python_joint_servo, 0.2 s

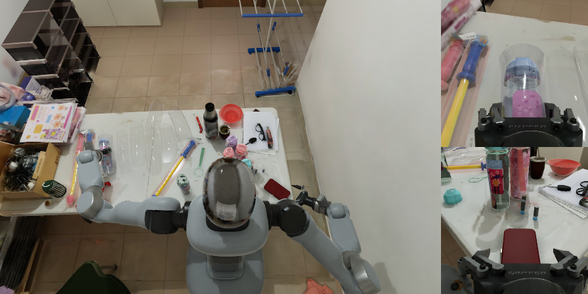R joints -125 44 57 99 27 15 -53, 238 -352 83, 54 65 -53, 77 -64 0, 101. L joints 52 -22 -6 -47 -64 31 17, 523 764 76, 61 18 -78, 28 -96 0, 64. Camera -190 14 1410, 48 1 -88, 0 -100 -1
right.servo_j([-2.184, 0.765, 1.001, 1.727, 0.477, 0.264, -0.924])
right.gripper.move(0.101)
left.servo_j([0.903, -0.384, -0.111, -0.812, -1.124, 0.543, 0.294])
left.gripper.move(0.064)

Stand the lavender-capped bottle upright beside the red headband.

left.servo_j([1.087, -0.333, -0.204, -0.902, -1.274, 0.447, 0.267])
left.gripper.move(0.023)
